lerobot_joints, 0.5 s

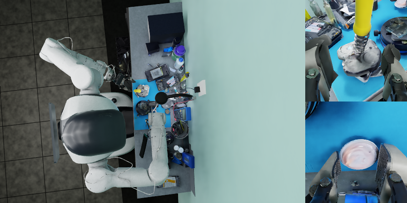R joints 4 -81 -31 -92 -6 2 61, 320 -1 38, 1 1 -100, 100 -8 0, 44. L joints 151 -49 -91 -115 86 1 42, 189 237 126, 83 -54 -13, -56 -80 -21, 57. Camera 276 14 1510, 3 8 -100, 99 -12 2
{"right_j1.pos": 3.9, "right_j2.pos": -81.2, "right_j3.pos": -30.9, "right_j4.pos": -91.8, "right_j5.pos": -6.3, "right_j6.pos": 1.8, "right_j7.pos": 61.1, "right_grip.pos": 37, "left_j1.pos": 150.8, "left_j2.pos": -49.5, "left_j3.pos": -90.7, "left_j4.pos": -114.6, "left_j5.pos": 85.8, "left_j6.pos": 0.7, "left_j7.pos": 41.8, "left_grip.pos": 47}

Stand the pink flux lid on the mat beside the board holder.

{"right_j1.pos": 1.6, "right_j2.pos": -79.9, "right_j3.pos": -30.4, "right_j4.pos": -103.5, "right_j5.pos": -9.3, "right_j6.pos": 12.9, "right_j7.pos": 63.4, "right_grip.pos": 28, "left_j1.pos": 150.8, "left_j2.pos": -49.5, "left_j3.pos": -90.7, "left_j4.pos": -114.6, "left_j5.pos": 85.8, "left_j6.pos": 0.7, "left_j7.pos": 41.8, "left_grip.pos": 48}
